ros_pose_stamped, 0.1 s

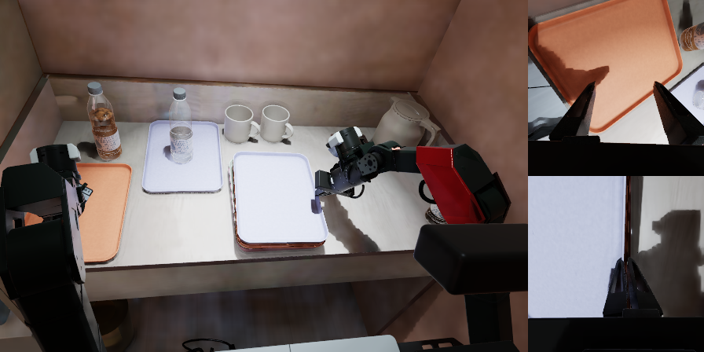R 437 -116 78, 37 26 -89, -1 -96 -29, 2. L 359 465 106, 52 32 -79, 83 -42 37, 69. Camera -123 189 719, 68 -18 -71, -11 -98 14
right_pose: {position: {x: 0.4374, y: -0.1157, z: 0.0784}, orientation: {x: -0.972, y: 0.034, z: -0.187, w: 0.141}}
right_gripper: {position: 0.0018}
left_pose: {position: {x: 0.3585, y: 0.4651, z: 0.1063}, orientation: {x: 0.778, y: 0.539, z: 0.322, w: 0.015}}
left_gripper: {position: 0.0692}

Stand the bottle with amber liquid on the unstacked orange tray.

right_pose: {position: {x: 0.4372, y: -0.1158, z: 0.0785}, orientation: {x: -0.972, y: 0.034, z: -0.187, w: 0.140}}
right_gripper: {position: 0.0000}
left_pose: {position: {x: 0.3921, y: 0.4615, z: 0.1244}, orientation: {x: 0.794, y: 0.483, z: 0.369, w: 0.005}}
left_gripper: {position: 0.0704}
